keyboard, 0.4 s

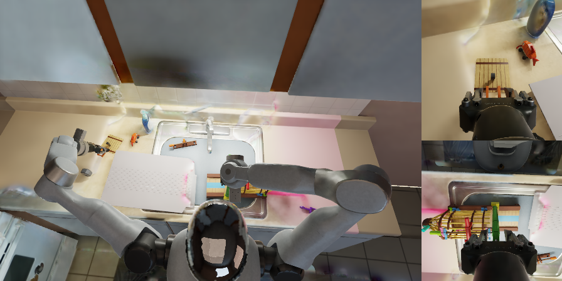R 93 1010 400, 1 96 27, -100 1 2, 38. L -579 1191 675, 18 86 47, 94 -1 -35, 51. Camera 1228, 1 85 52, 100 -1 0

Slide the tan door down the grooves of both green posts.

L> f3 w1 x3
